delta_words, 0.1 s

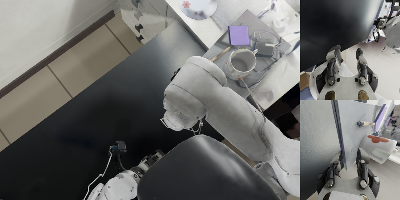R 230 1176 338, 53 65 55, 45 -76 47, 43. L 21 1125 74, 49 72 49, 49 -70 53, 43. Camera 1206, 0 97 23, 100 0 0

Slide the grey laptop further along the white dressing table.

R right 10 up 5 away 17 tipaway 1 cw 1 close 3 L right 0 tipaway 0 open 1
